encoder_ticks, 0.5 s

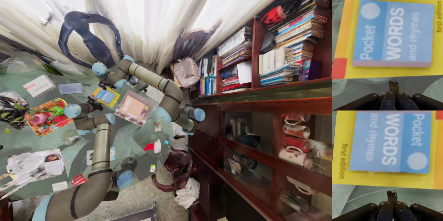R joints 120 -36 56 -109 -80 90, 686 57 21, -6 16 -98, 92 38 1, 0. L joints 73 -61 103 -140 -97 -138, 613 233 24, 7 -16 -98, -92 -39 0, 0. Camera 367 -52 996, -17 -16 -97, -59 -77 23
3414,1633,2683,802,1133,3070,0,2878,1352,3221,456,948,478,0

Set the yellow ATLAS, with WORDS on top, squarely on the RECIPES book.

3418,1636,2685,798,1133,3074,0,2875,1361,3218,451,949,474,0
